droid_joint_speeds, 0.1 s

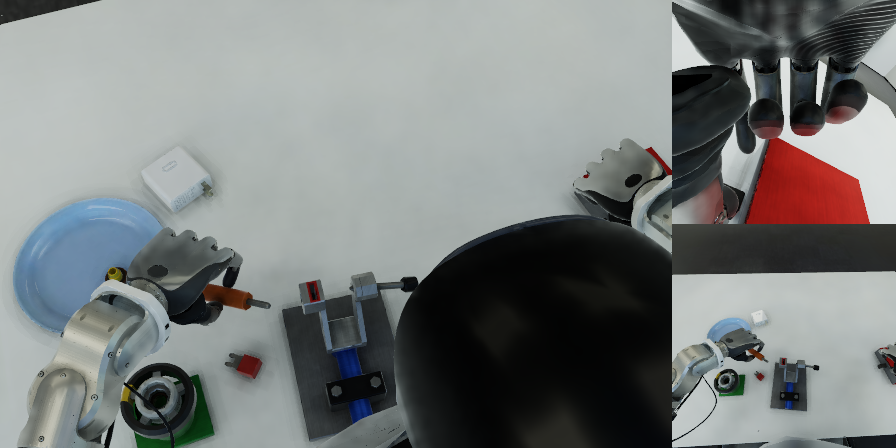R joints 7 -73 15 -10 -51 4 19, 268 -306 58, 4 -25 -97, -99 -16 1, 29, tips -6 -69 136, -7 -112 134, 5 -76 88, 19 -80 85, 30 -85 75. L joints -5 53 -13 -17 33 -14 -33, 270 125 91, -2 -25 -97, 81 -58 13, 16, tips -1 81 133, -3 110 132, 7 79 84, 22 81 85, 36 82 77. Camera -32 94 714, 48 -14 -86, -27 -96 0

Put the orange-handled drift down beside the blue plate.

[0.00, 0.00, 0.00, 0.00, 0.00, 0.00, 0.00, 0.68, 0.000, 0.000, 0.000, 0.000, 0.000, 0.000, 0.000, 0.000, 0.000, 0.000, 0.000, 0.000, 0.000, 0.000, 0.000, 0.37, -0.02, 0.64, -0.22, -0.96, 0.42, -0.17, 1.00, 0.000, 0.000, 0.000, 0.000, 0.000, 0.000, 0.000, 0.000, 0.000, 0.000, 0.000, 0.000, 0.000, 0.000, 0.000]
